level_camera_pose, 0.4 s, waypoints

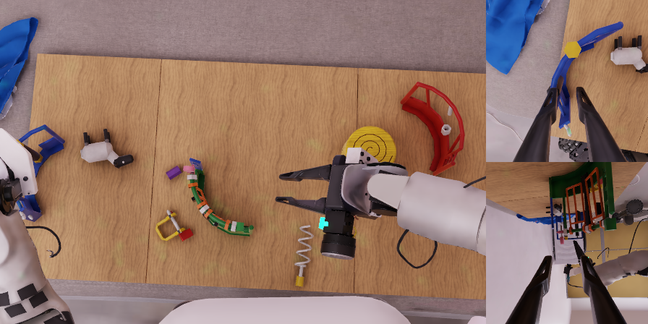R 58 895 122, -81 58 11, -19 -6 -98, 27. L -313 910 153, -9 93 37, 99 4 15, 20. Camera 1058, 0 98 18, 100 0 0
R515724281419558511481494402027 L422727288491593537599504515020

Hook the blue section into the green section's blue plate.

R515724281419558512481494402028 L418726287505597525599499486019
